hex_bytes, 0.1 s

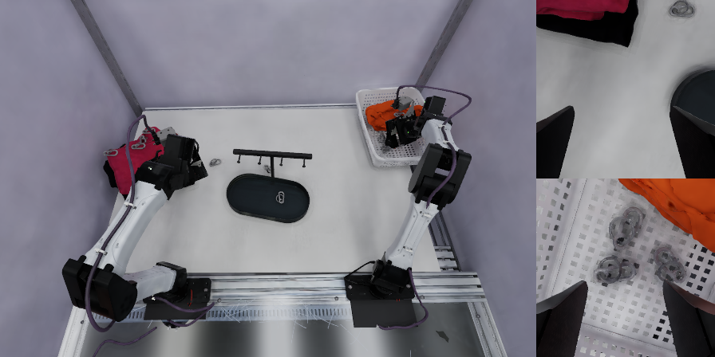R 460 885 704, -23 76 61, 91 -6 41, 65. L -267 749 463, -27 72 64, 90 -5 43, 84. Camera 955, -2 86 52, 100 2 0

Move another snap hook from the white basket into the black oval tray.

7FE8038048038047F737A800800800800800800000
